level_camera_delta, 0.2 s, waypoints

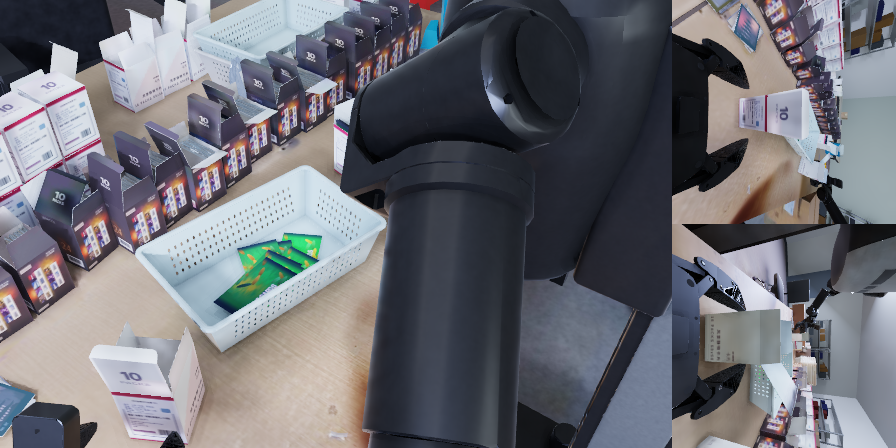R 159 704 826, -71 14 -69, -70 0 71, 92. L -240 682 402, 11 47 87, 99 0 -12, 92. Camera 770, 0 67 75, 100 0 0

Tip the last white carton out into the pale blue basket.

R515497515500500500500 L500500500500500500500
